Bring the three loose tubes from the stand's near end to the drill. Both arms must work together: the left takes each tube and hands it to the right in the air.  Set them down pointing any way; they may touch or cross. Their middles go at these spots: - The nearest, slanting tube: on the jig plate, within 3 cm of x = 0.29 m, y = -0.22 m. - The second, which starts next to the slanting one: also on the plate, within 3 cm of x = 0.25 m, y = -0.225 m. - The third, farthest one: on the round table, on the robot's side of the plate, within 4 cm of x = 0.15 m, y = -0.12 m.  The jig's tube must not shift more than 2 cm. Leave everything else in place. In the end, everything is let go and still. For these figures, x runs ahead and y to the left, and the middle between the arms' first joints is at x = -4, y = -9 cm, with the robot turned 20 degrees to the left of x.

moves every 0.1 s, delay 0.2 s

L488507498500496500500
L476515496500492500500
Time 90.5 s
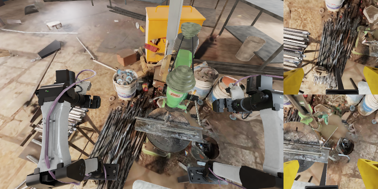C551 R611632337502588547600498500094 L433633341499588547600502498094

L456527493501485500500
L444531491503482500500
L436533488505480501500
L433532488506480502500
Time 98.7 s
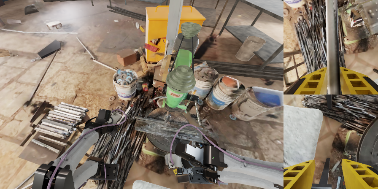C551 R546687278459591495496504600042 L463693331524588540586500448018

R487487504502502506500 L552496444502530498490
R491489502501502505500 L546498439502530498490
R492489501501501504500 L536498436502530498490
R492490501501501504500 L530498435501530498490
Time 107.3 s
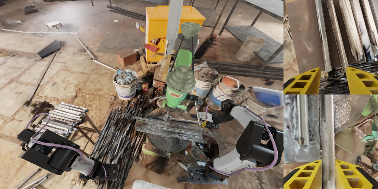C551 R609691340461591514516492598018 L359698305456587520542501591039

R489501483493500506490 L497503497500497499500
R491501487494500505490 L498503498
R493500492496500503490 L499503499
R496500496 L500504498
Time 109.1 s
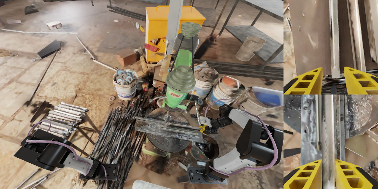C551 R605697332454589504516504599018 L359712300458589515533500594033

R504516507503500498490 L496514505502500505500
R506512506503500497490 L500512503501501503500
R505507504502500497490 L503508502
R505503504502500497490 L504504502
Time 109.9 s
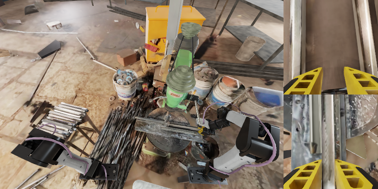C551 R604702333454588506517502599018 L356719301453587516532500595033

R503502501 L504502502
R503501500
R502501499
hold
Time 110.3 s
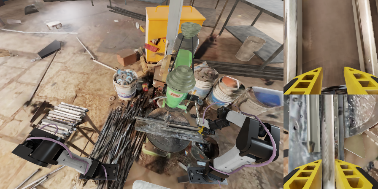C551 R605702334455589507517501599018 L358720301454587516533500594033

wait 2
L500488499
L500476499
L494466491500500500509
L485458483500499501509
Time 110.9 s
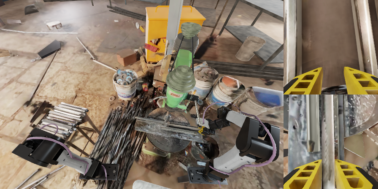C551 R605703333455589507517501599018 L359719301455588516533500594033

L475469471500500501505
L473484462
L482507469500502498500
L489523481501504497500
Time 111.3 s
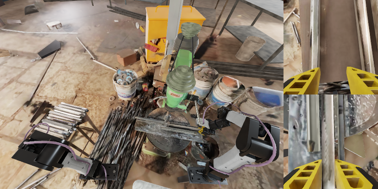C551 R605703333455589507517501599018 L354710297452586515531501595041

L496527495501505497500
L496520502502504499500
L494512502502503502500
L494512502502502502500
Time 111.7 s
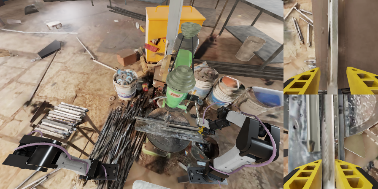C551 R605703333455589507517501599018 L350716288455589513530501595041

L497510501
L499507501
L499502501
hold
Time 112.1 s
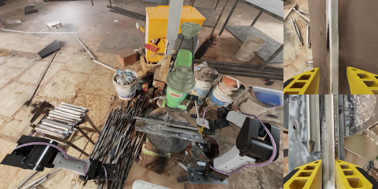C551 R605703333455589507517501599018 L349719288454588514531501595041

hold
hold
hold
hold
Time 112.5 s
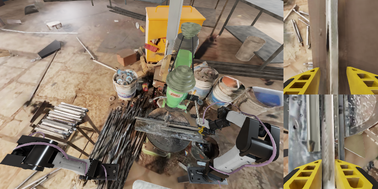C551 R605703333455589507517501599018 L349719288454587515532501595041

hold
hold
hold
hold
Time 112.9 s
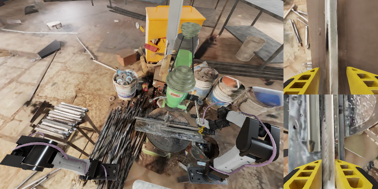C551 R605703333455589507517501599018 L349720288454588516532500595041

R500500500499500500514 L499500498500500500460
R500500500499500500508 L499500497500500500460
R500500500499500500507 L499500497500500500480
L499500498500500500483
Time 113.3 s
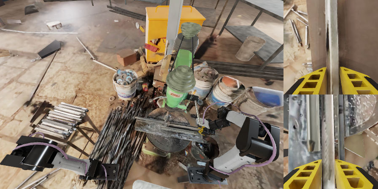C551 R605703333455589507517501599018 L349720288454588516533500595020

R498495502 L500486498499499500483
R499492502 L500471499499499500483
R499488503 L502446503499501500490
R499485504 L502423508499502501490
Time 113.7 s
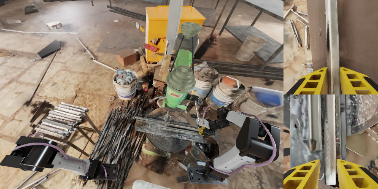C551 R606703332456590505517502599026 L349719288455588517533499594018

R499483504 L508422533500510504490
R499481504 L518433556500517505490
R496472498503500501500 L536458574500524502490
R493464494504499501500 L545475577499525499490
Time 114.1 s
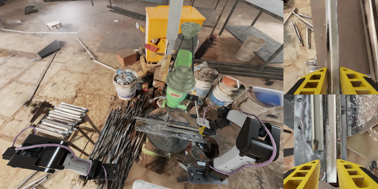C551 R605701332455589504517504599026 L351705289456588517535499594018

R483467477504499502516 L550480570500525500490
R474474464503499503516 L552480565501525502490
R465486451502498505509 L557481560502525503490
R460494446500498506500 L561484558502525504490
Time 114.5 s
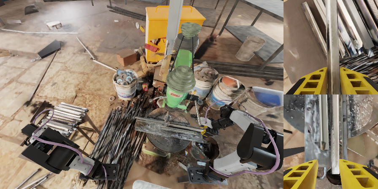C551 R604693328456590506517501599037 L367697317466589530564499577018

R456496450500497507500 L567486553502525503490
R454496455501498506500 L570487547503525503490
R449495462501498506500 L573486539503525503490
R445496466500498505500 L574486533504525503490
